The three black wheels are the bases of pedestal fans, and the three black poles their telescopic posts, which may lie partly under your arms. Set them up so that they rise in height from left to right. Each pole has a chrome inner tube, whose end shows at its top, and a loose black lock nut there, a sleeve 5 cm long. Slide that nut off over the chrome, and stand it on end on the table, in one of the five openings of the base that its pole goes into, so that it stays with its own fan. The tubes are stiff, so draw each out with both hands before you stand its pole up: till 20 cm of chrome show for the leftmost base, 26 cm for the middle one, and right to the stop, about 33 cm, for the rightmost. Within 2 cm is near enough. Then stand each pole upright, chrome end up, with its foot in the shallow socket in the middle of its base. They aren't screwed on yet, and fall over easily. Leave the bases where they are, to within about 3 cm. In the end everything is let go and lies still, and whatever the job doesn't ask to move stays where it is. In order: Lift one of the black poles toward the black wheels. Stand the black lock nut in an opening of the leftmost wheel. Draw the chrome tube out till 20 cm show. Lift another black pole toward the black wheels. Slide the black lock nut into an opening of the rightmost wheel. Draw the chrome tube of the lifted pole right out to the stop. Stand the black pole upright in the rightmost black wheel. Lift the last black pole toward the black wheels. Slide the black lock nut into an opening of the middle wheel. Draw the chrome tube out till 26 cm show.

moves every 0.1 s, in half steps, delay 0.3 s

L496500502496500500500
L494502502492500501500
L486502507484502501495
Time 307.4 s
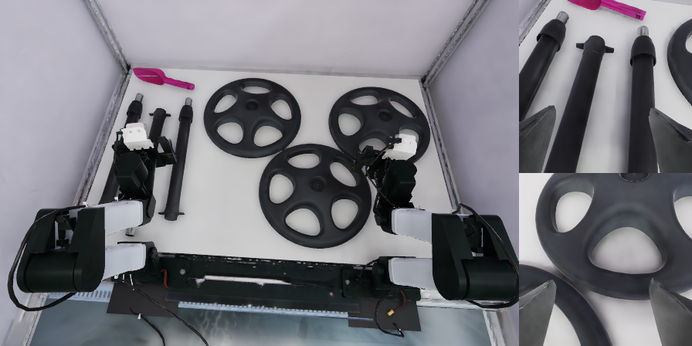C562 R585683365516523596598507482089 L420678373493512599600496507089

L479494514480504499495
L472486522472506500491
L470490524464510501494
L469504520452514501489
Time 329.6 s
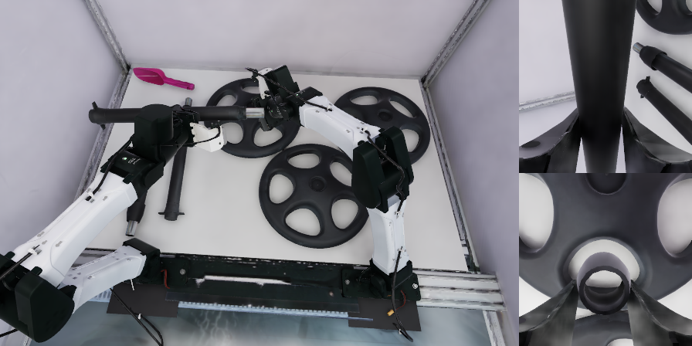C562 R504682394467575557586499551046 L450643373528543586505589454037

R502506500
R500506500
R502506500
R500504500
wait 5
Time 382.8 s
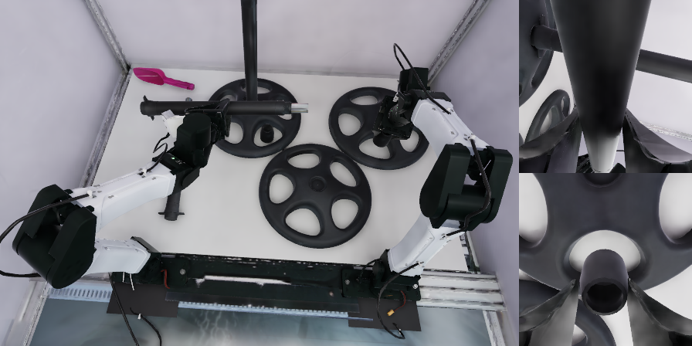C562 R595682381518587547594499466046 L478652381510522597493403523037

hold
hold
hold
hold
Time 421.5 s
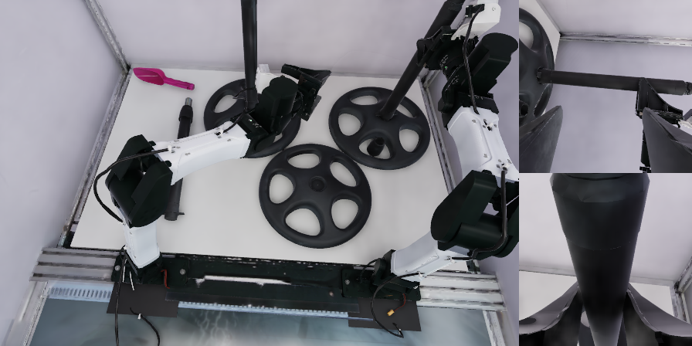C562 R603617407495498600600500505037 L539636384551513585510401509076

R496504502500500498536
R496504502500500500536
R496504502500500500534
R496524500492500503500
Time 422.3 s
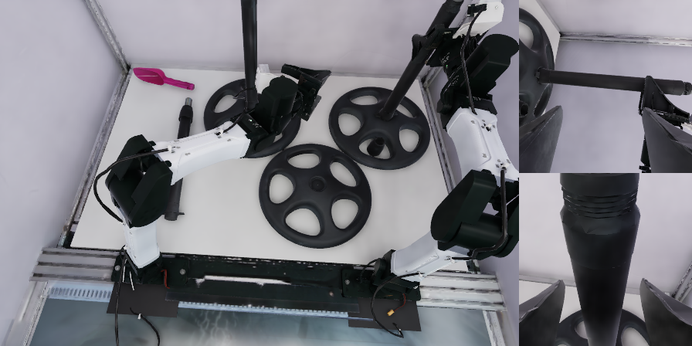C562 R603614407494491599600497505072 L539636384551513585510401509076

R503530486488502503500 L486508499498502506500
R504524468490502503500 L468518496495506512500
R506510449 L452520496493510519500
R509492425 L431526493490516527500
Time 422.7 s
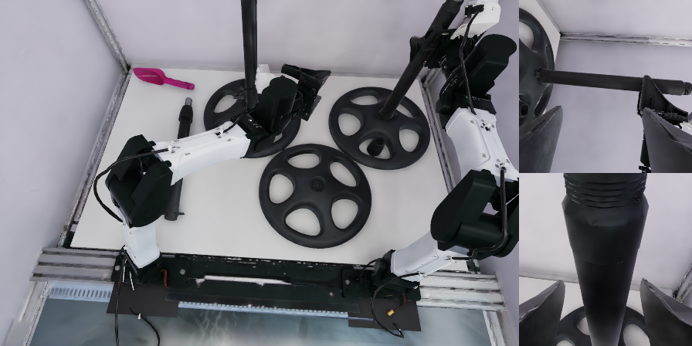C562 R602617407494495600600498506072 L539637384551513585511401509076

R508480411 L425532487488522533500
R513482425 L443536482488522531500
R511490431 L444548478485524535500
R505500437 L444560474483526537500
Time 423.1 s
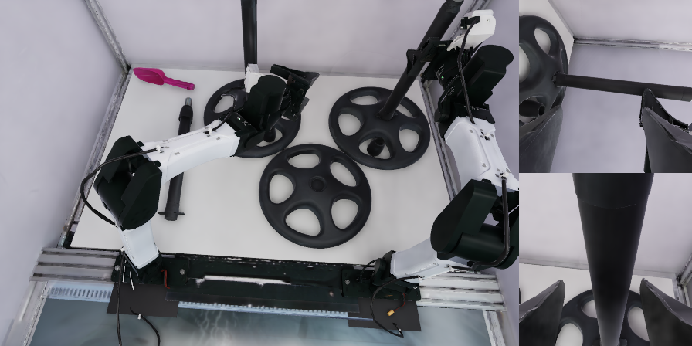C562 R602619399495498600600499505072 L528639386551520584519403512076

R506512441 L444562474483526537500
R506506443 L434562475483526537493
R504500448 L430558475483528539493
R503502456 L438556472483528535494
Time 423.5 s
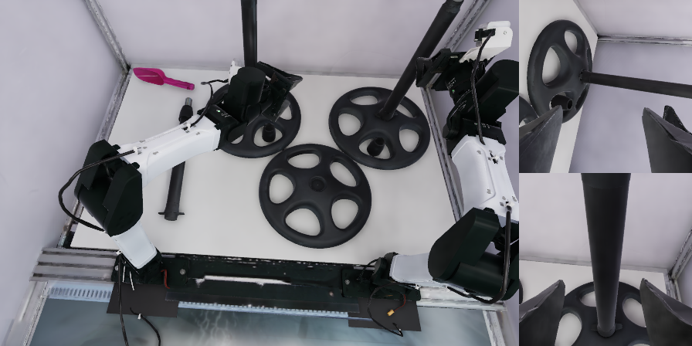C562 R603618389496497600600499504072 L518644385552533579533407517076

R502508470 L434558471483528537500
R501508484 L430558469481528538500
R501512492 L436554469483528535500
R504512494 L430552469481528536495
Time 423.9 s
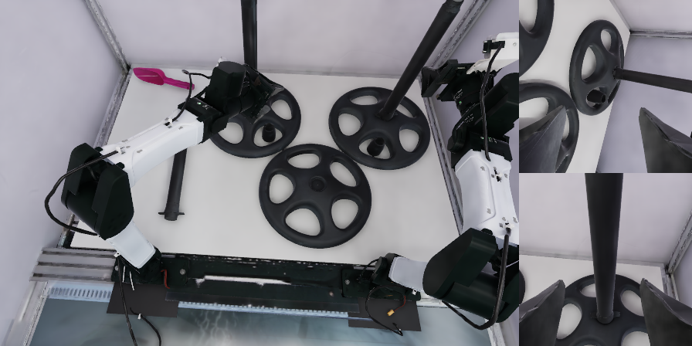C562 R603616382496495600600498504072 L506650385552545573547414520069

R504512494 L430548469483530535495
R504510494 L436538471484528531500
R504508496 L434532475484528531500
R502504498 L432526477486530531500
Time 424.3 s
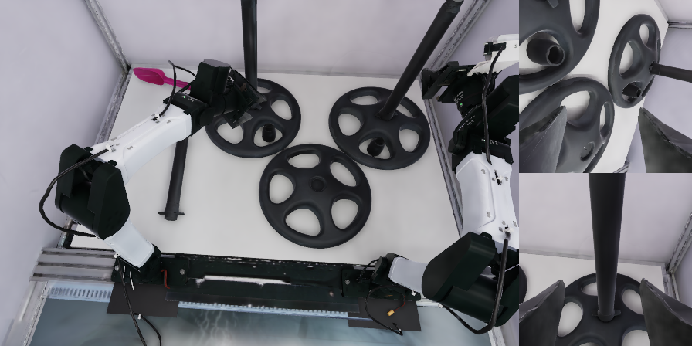C562 R603617382495496600600498505072 L494659383548560564563426523065

L438524480486528529500
L432534481484528531500
L430544479480528534500
L438548480480528532500
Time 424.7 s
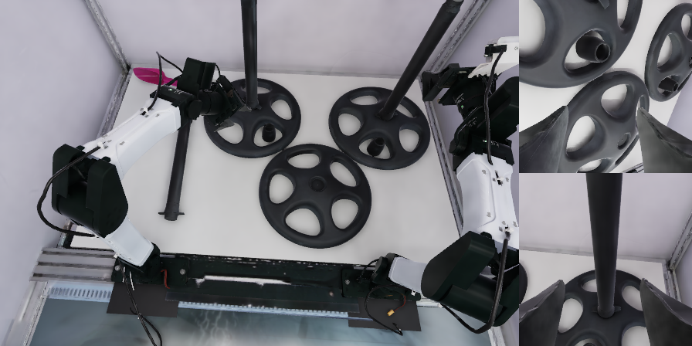C562 R604618381495497600600499505072 L482663382543570557575437522065

L432554481478528534500
L428554477476528534500
L434548481478526530500
L426548481478524532500
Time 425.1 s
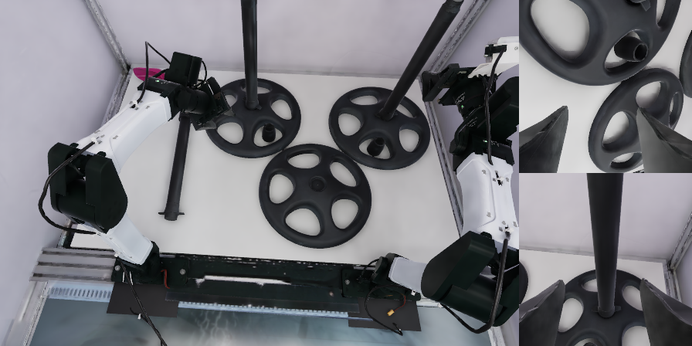C562 R604618381495497600600499505072 L471667381536579549585450519065

L422550482478524534500
L429546483480524534500
L423548486479524536500
L423546486479524536500
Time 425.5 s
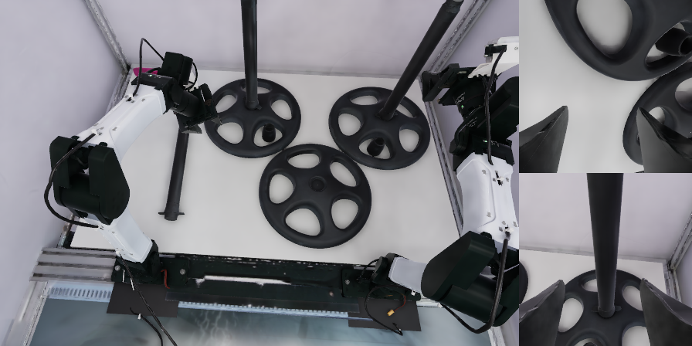C562 R604618381495497600600499505072 L460673379529587540592463514065

L425544485480522532500
L431540485480520530500
L441534484482518525500
L451530486484516521500
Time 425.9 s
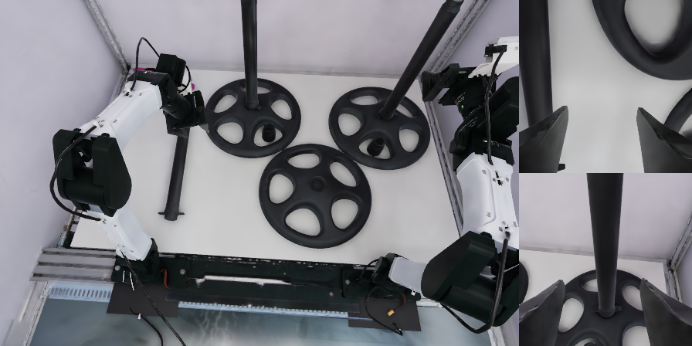C562 R604618381495497600600499505072 L449679379518593532597479508065

L461526487483514517500
L469520490485510513500
L475518490487508513500
L477516490487508511500
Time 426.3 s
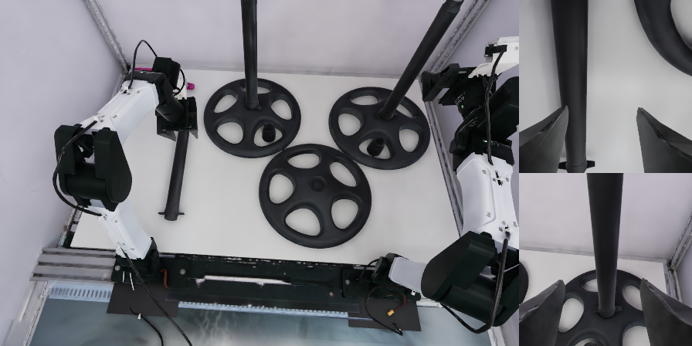C562 R604618381495497600600499505072 L441682378510595528599489503065

L477514490487508511500
L477516490487508509500
L475518490487506509500
L481516489486506507500
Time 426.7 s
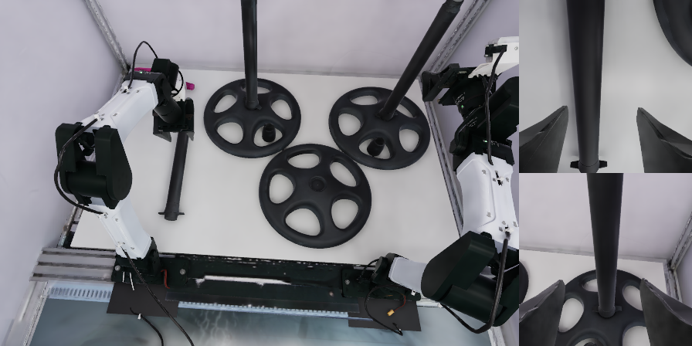C562 R604618381495497600600499505072 L438683378506596527600494501065

L487514491488504507500
L493512490488504505500
L495512488488504503500
L495512488488504503500
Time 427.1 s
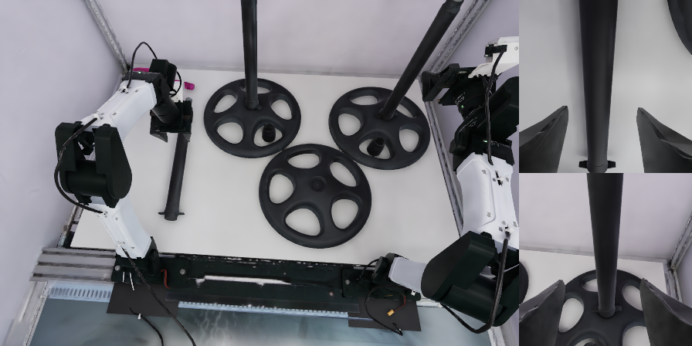C562 R604618381495497600600499505072 L435684378504597526600497499065

L497512488488504503500
L497510490488502501500
L498504494492502501500
hold
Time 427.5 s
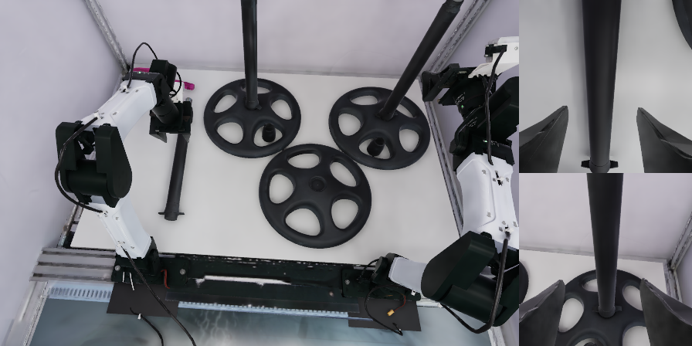C562 R604618381495497600600499505072 L435685377503597523600498499065

L500496498
hold
hold
hold
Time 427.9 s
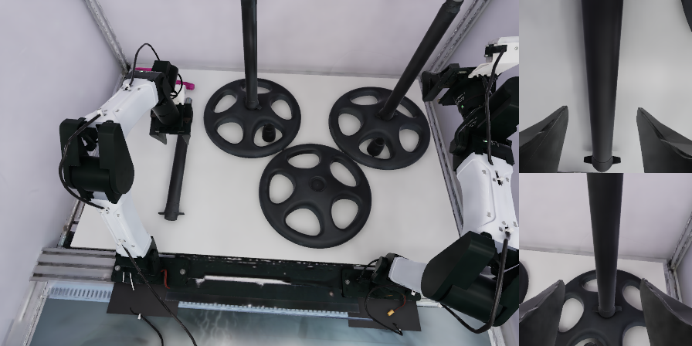C562 R604618381495497600600499505072 L435686377502598520600498498065

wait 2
L500514502
L500528502
L500548502
L500564500
L500572496
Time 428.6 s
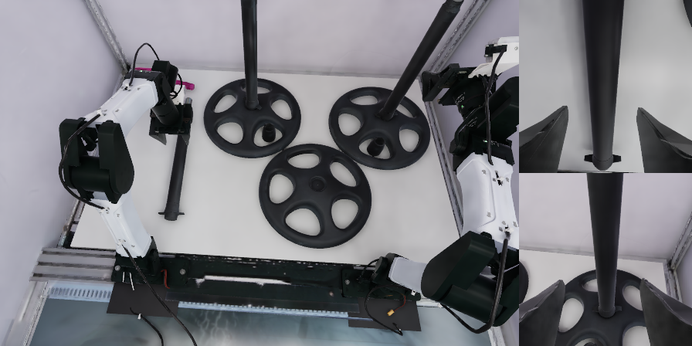C562 R604618381495497600600499505072 L434685377502598520600498498065

L498566500
L498548502
L500540504
L500536502
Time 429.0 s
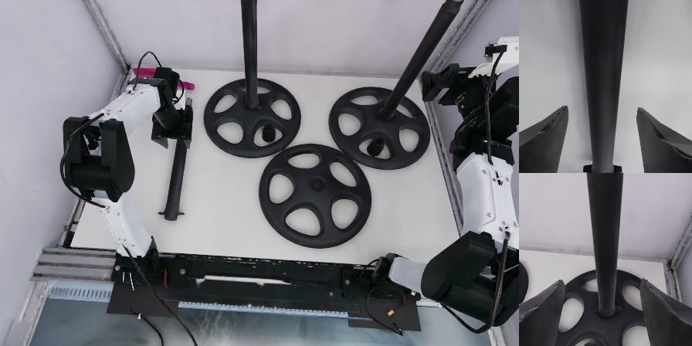C562 R604618381495497600600499505072 L434693376502598519600498498065

L500540498
L500542494
L499540492
L500538494
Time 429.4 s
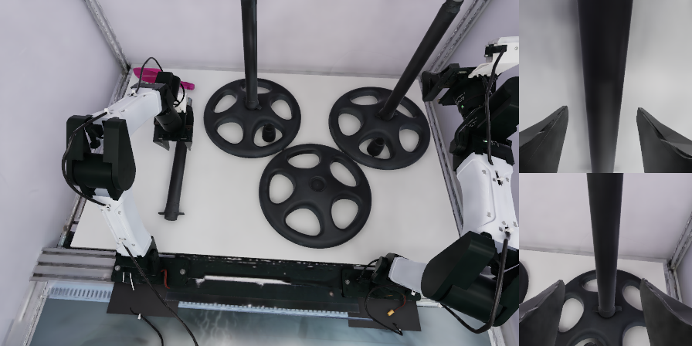C562 R604618381495497600600499505072 L434696378502598521600498498065

L500536494
L500530494
L499526492
L499522492
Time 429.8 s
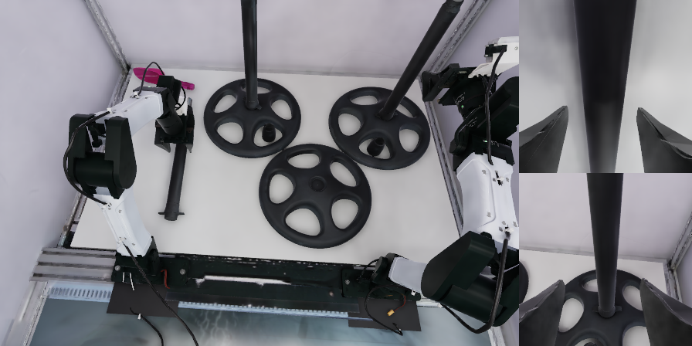C562 R604618381495497600600499505072 L434699378502598521600498498065

L499522490
L501522490
L499518490
L502510496
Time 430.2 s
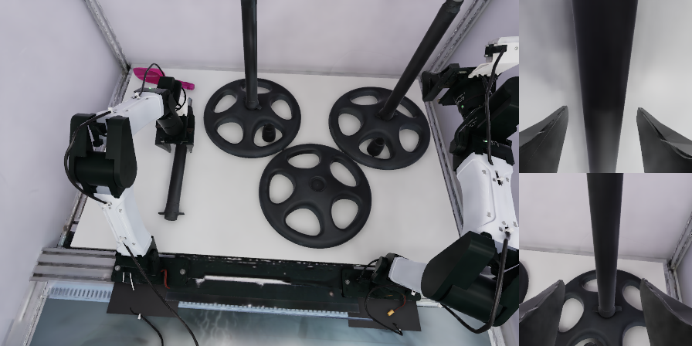C562 R604618381495497600600499505072 L434700378502598521600498498065

hold
hold
hold
hold
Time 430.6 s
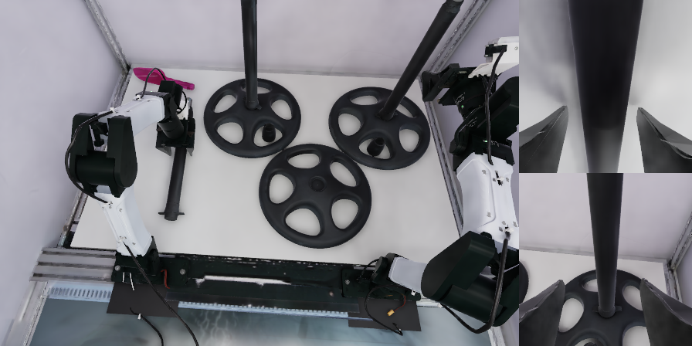C562 R604618381495497600600499505072 L434702377502598520600498498065

hold
L500498498500500500460
L500498498500500500460
L500498498500500500460
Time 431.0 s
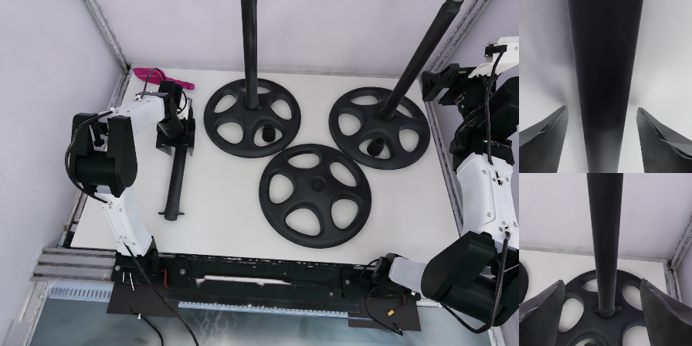C562 R604618381495497600600499505072 L434702377502598520600498498065

L498498500500500500464
L498498500500500500464
L498498500500500500464
R496500498500498502500 L500488500
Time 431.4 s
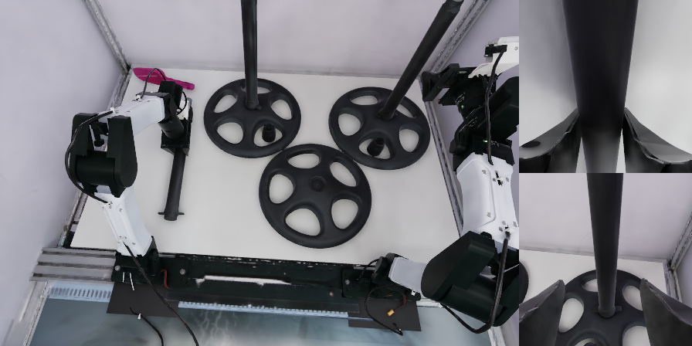C562 R604618381495497600600499505072 L434702377503598520600498498037

R492502499500496504500 L500478500
R486504497496494506500 L500462496502502502490
R478508498495490510500 L497444492502506504490
R466514496491486517500 L497424482505514508490
R456518495487482521500 L494404476507520512490
R445524494484478527500 L494396472513530515490
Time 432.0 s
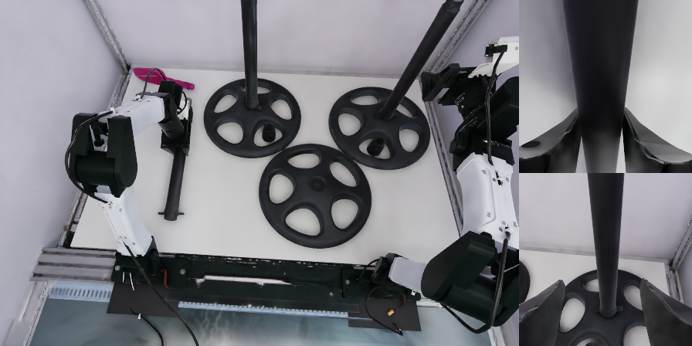C562 R603618381494497600600500506072 L434702377503598520600498498037

R437528493482476531500 L498398470519538519490
R427530491480472534500 L504412466520544523490
R421532492479470536500 L503428460518548527490
R421536490477468536500 L506436466518548529490
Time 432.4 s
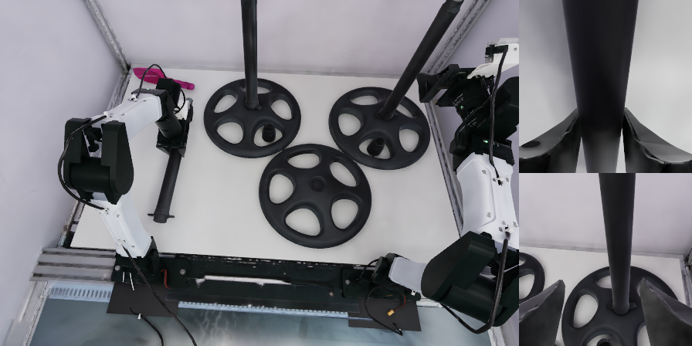C562 R599620380488500599599510512072 L433693372500598521599503487037

R421538490477468538500 L506438473522548528490
R421540490475468538500 L511434485526546528490
R421544490473468538500 L516430495530546528490
R421552492471468538500 L523428506534546528490
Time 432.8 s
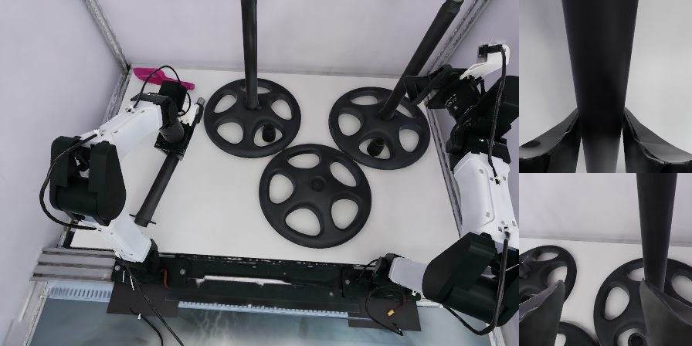C562 R590621379475503597594525523072 L435687365496597526592514464037

R423558492469468538500 L525430514538546527490
R425564493469468540500 L530428522540544525490
R425566491469468540500 L534426528542542525490
R425564491469468538500 L539422535546542523490
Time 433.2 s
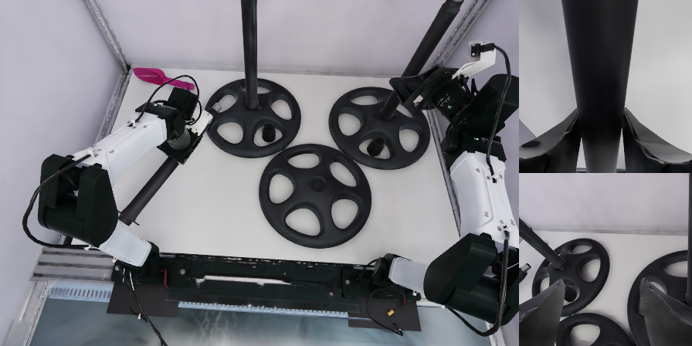C562 R581621378462504592585540533072 L439682361493594534579526445037

R425556491473468536500 L543420541548542523490
R425550491475468536500 L547418545550540520490
R425550489475470536500 L550414551551540518490
R427548489475470536500 L556410556553538516490
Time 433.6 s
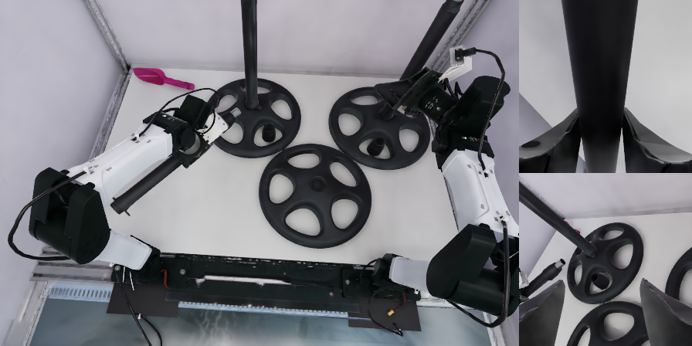C562 R572627377449506586572557538072 L445677361494589546561540431037

R427546489475470536500 L558406558555538514490
R429544489477468536500 L565400561559538512490
R429544489477468536500 L567396563561538508490
R429544487477468536500 L569392565563538505490
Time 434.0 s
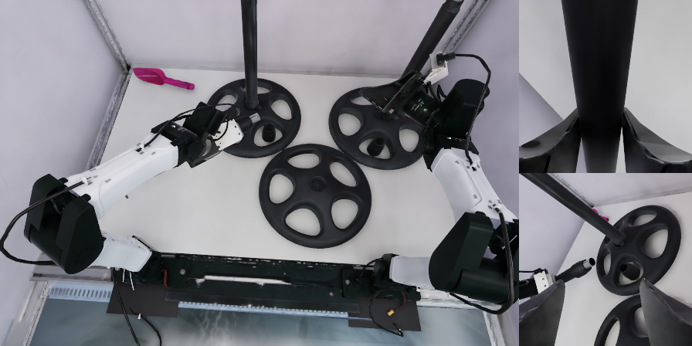C562 R562630376438505578557571541072 L453672364498582557540553425037

R429540485477470536500 L573386567564538501490
R435536485478472532500 L573382565564536499490
R443532484482476527500 L568382559562532495490
R453526487484480523500 L560382554558526492490
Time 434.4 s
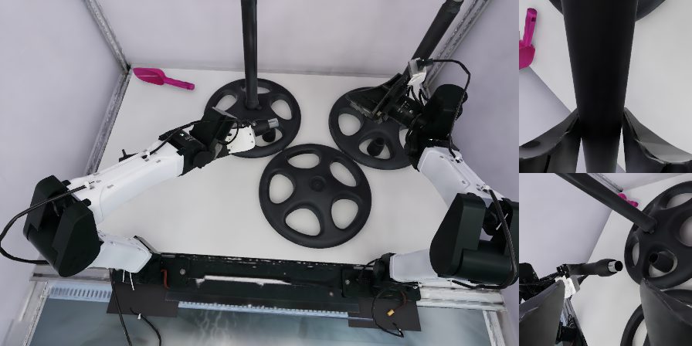C562 R554635376428500569539583540072 L462668369508573568519566427037

R461526487485482519500 L554386548551520488490
R467526488487484515500 L549390543547518487490
R471528488487488513500 L547396539545516483490
R473530490487490511500 L545400535541514483490
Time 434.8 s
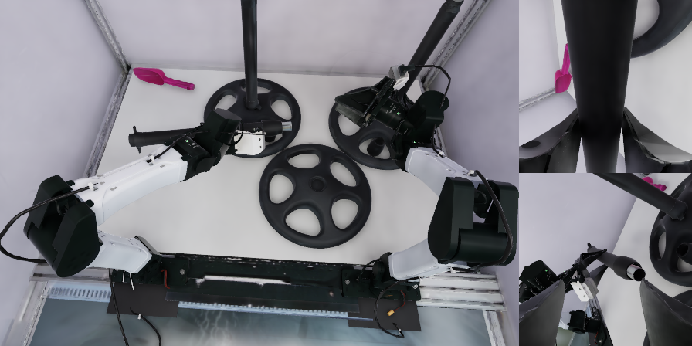C562 R547636375422495562525589539072 L469663374516564575505575434037

R477532492487490509500 L540406529537512481490
R477532494488492507500 L540406527537512481490
R477534494486492507500 L540406527537512479490
R475534492486490507500 L542406527537512479490
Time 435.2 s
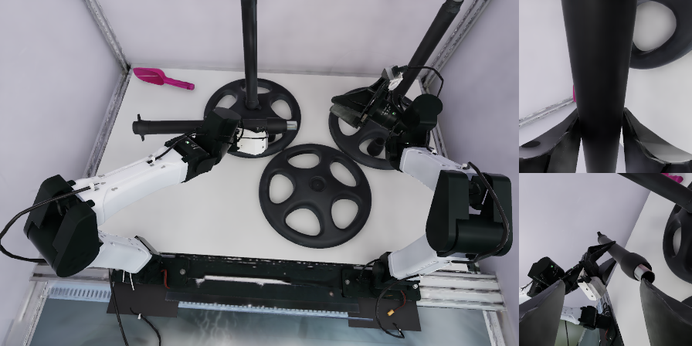C562 R545636374420491559518590539072 L472660376520559578500580439037

R477534492486492507500 L540406525535510479490
R481536493486494505500 L536408523535508479490
R485534493488494503500 L532410522533506480490
R488532495488496503500 L530414522530504478490
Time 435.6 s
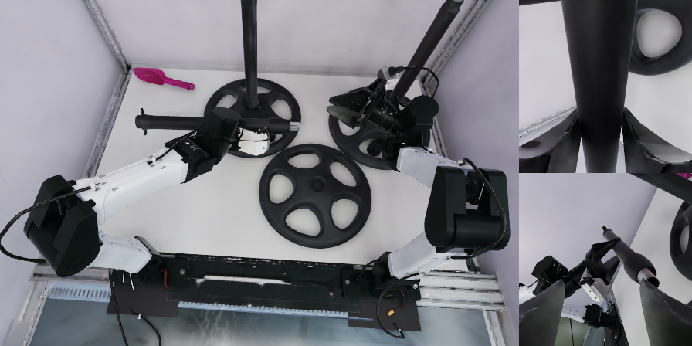C562 R543636374418490557515591538072 L474659377524557579497581442037

R490532495488496503500 L528414520528502478490
R490534497488496501500 L528416520528502478490
R490530497490498501500 L525418518526502478490
R494520498494498500500 L519422519525500480490
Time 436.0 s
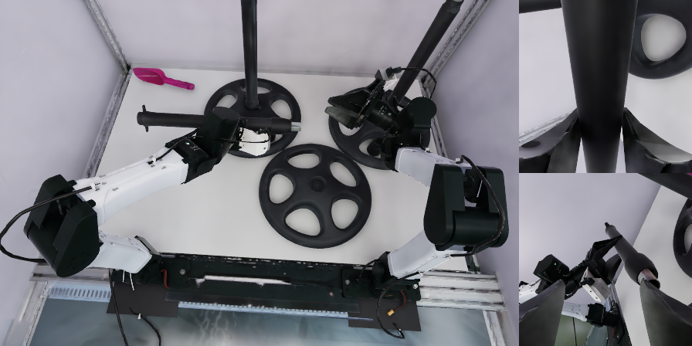C562 R542636374418489556513592537072 L475658377526555579496582444037

R496510498 L513430517523500482490
L511442515519498485490
L509458513513498489490
L507474510508498493490
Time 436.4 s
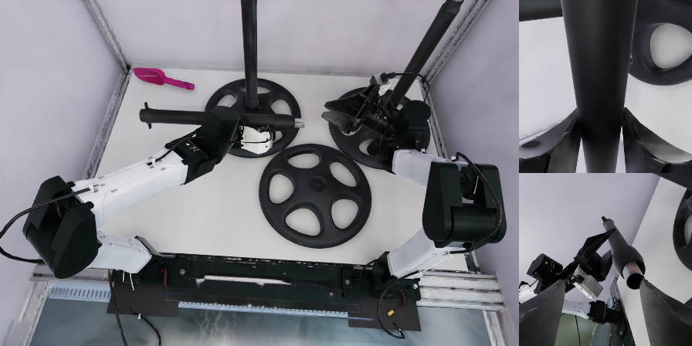C562 R541640373417491555512593533072 L477654378529549582499586449037

L500488506
hold
L496508500
L496510498
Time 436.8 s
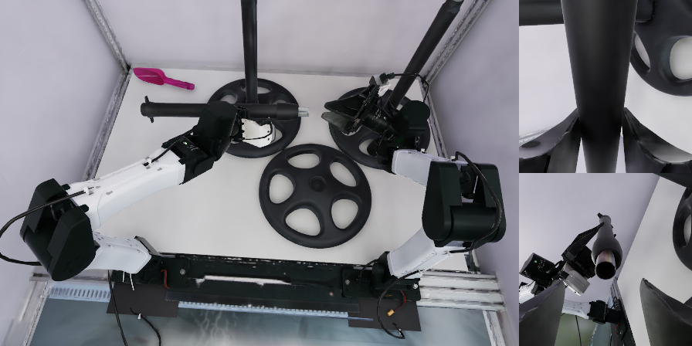C562 R541640373417491555512594533072 L479647380532542585504589454037

L498510498
L498510498
L498510498
L500510498
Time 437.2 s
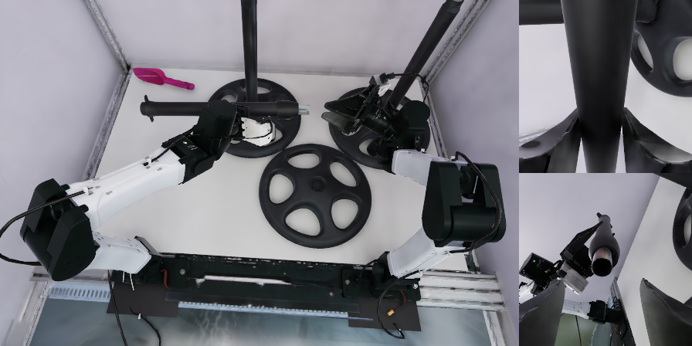C562 R541640373417491555512593533072 L478647380531542585504589455037

L500510498
L500508498
L500508498
R486502501 L500508498
R470504500 L500508498
R444508502500502498500 L500508500
R426510505 L500506500
R438510508500506496500 L500506500
R447512514498508496500 L500504500
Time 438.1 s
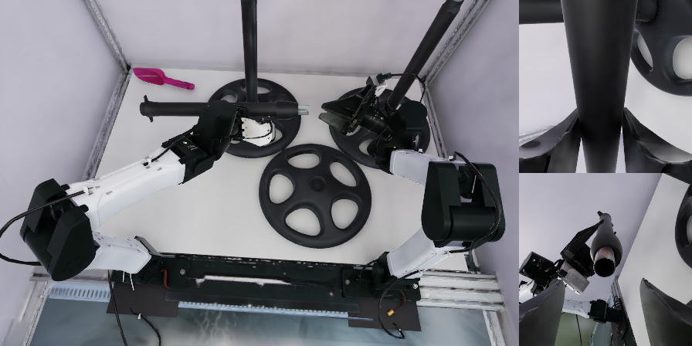C562 R537641372416491553511594534072 L478647380531542585504589454037

R459512521498512496500 L500504500
R462510523500512498500
R463508521500508498500
R477506520500508498500
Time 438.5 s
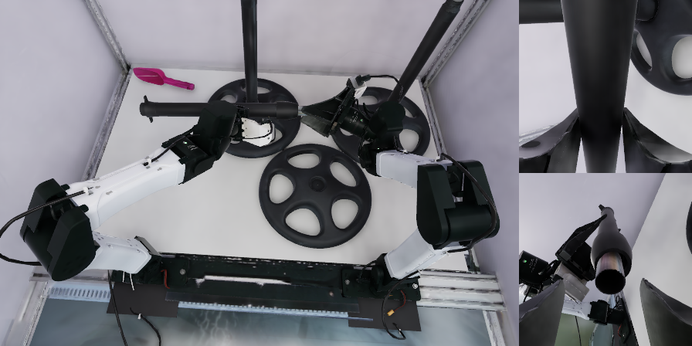C562 R526642372415491553512593534072 L478648380531543585504589454037

R485500521502508498500
R487494521504508498500
R483494519504506498500
R481494517504504498500
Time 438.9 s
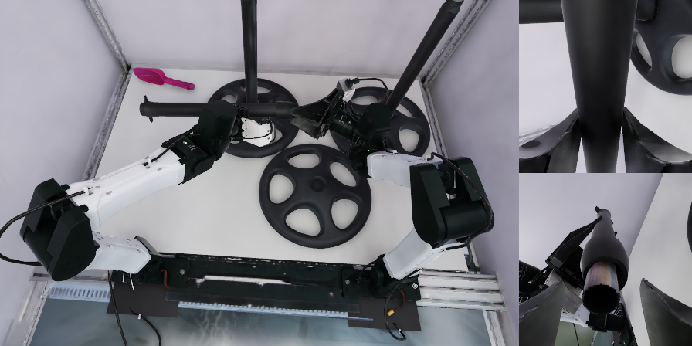C562 R520644372416492554512594532072 L478648380531543585504589454037

R483492519504504498500
R483492519504504498500
R487490519504504498500
R493490517504504498500
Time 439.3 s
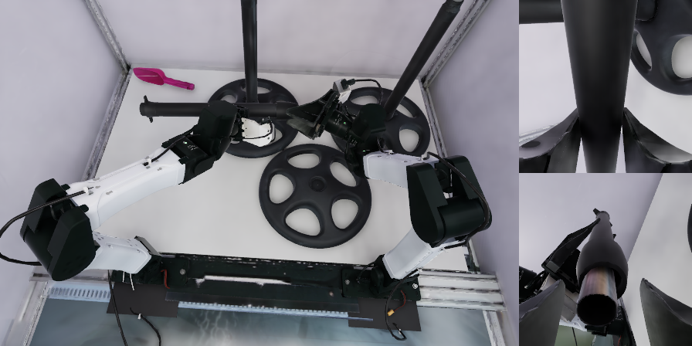C562 R517645372416493554512594531072 L478648380531543585503589454037

R497490516504504498500
R501490516506504498500
R501490516506504498500
R501490514506504498500
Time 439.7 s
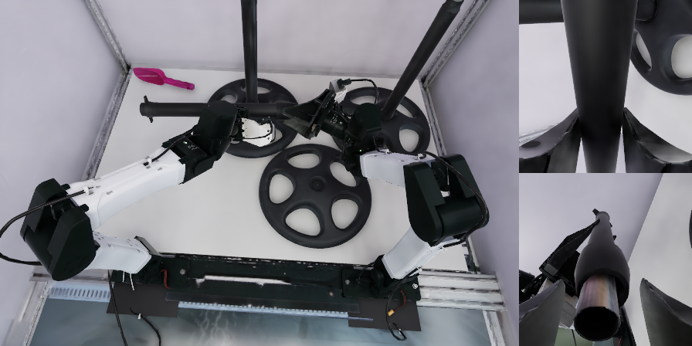C562 R516645373417493555512594531072 L478648380531543585503589454037

R501490512
R501496508
R500500504
hold
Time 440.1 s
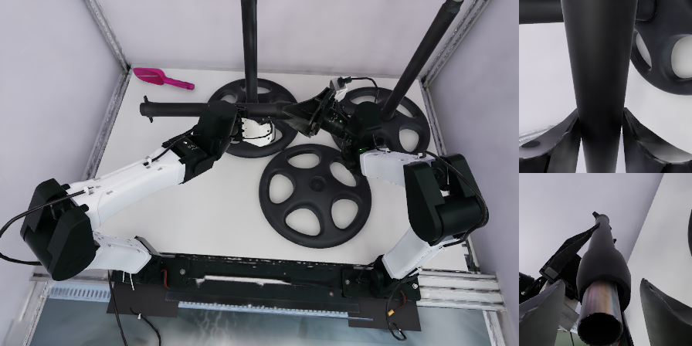C562 R516644374417492556513593533072 L478648380531543585503589454037

hold
hold
hold
R500500500498500500460
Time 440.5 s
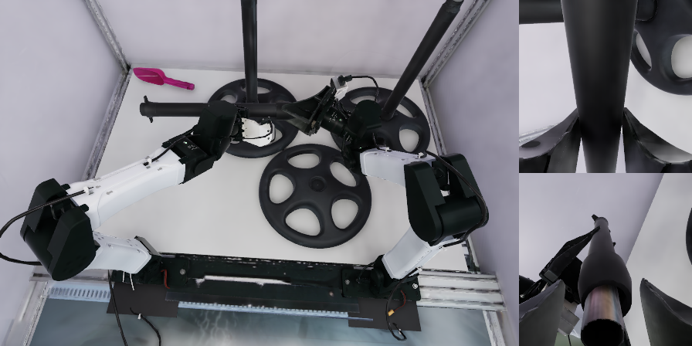C562 R516644375418493556514593533072 L478648380531543585503589454037

R500498500500500500460
R500498500500500500460
R500498500500500500460
R500498500500500500460
R500498500500500500460
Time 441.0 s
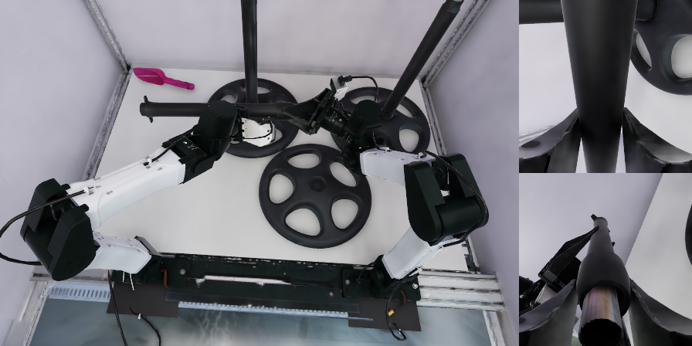C562 R516644375418493556514593533047 L478648380531543585503589454037

R506496498
R512496497
R526494496
R540494495
R565490489
R589488487
R575488484
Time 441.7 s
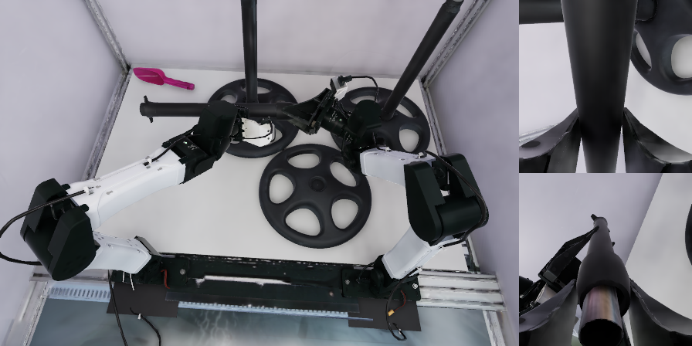C562 R517644375417493556514593533047 L478648380531543585503589454037

R577488478
R572490469500494502490
R570490467500492500490
R581490462502492496490
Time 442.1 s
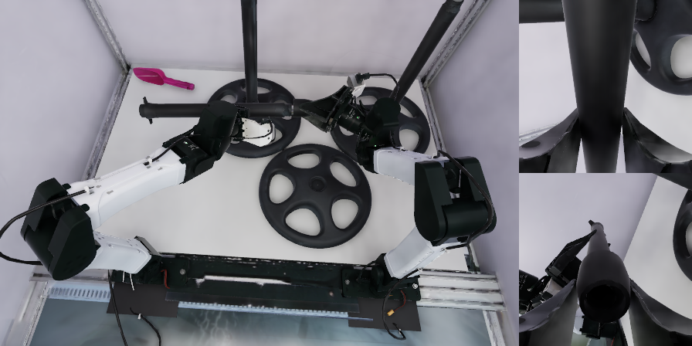C562 R529643377419493558516593533047 L478648380530543585504589454037

R581492454505488492490
R557494454503488492490
R548512446503486484490
R536528441502482476490
